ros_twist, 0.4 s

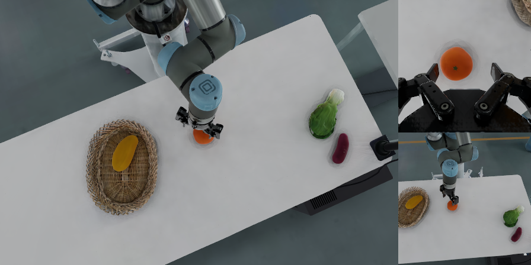R 481 190 85, 16 -6 -98, -37 -93 0, 88. Camera 633 205 1073, -15 -1 -99, -6 100 0

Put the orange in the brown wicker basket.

twist: {linear: {x: -0.006, y: 0.028, z: -0.035}, angular: {x: 0.00, y: 0.00, z: 0.00}}
gripper: {position: 0.088}
